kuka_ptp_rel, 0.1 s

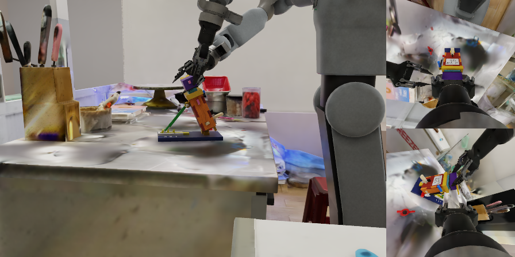R joints -154 -31 84 98 9 23 -2, 515 -107 159, 38 80 -46, 59 17 79, 45. L joints 137 78 -91 -101 -6 14 67, 450 -18 178, 27 6 -96, -27 96 -1, 79. Camera 256 1110 236, 17 -97 -18, -99 -17 0

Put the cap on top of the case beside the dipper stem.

R: GRIP(45.8)
L: PTP_REL {A1 0.05, A2 0.07, A3 0.00, A4 0.07, A5 0.03, A6 -0.03, A7 -0.04}
L: GRIP(38.3)
